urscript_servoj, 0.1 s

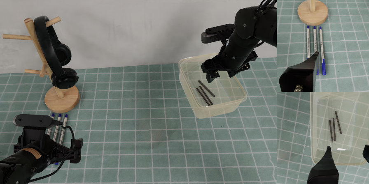R joints 14 121 -96 3 56 -3, 458 -180 140, 19 5 -98, 26 -97 0, 59. L joints -9 85 -16 1 -17 -2, 287 256 99, 65 -10 -75, -13 -99 2, 99. Camera 35 38 641, 60 2 -80, -1 -100 -4
servoj([0.2447, 2.1105, -1.6747, 0.0572, 0.9756, -0.0486]) # right
rq_move(103) # right
servoj([-0.1594, 1.4773, -0.2739, 0.0093, -0.2955, -0.0286]) # left
rq_move(1) # left

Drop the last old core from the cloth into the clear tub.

servoj([0.2416, 1.9172, -1.4867, 0.0570, 0.9720, -0.0456]) # right
rq_move(1) # right
rq_move(0) # left
